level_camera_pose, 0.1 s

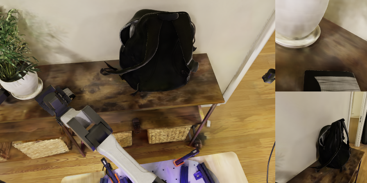R -403 973 565, -52 43 74, 74 -21 64, 70. Camera 999, 1 84 54, 100 -1 0
R399743391448543574574479564070

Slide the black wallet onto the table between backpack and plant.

R400745391449545573574479564071
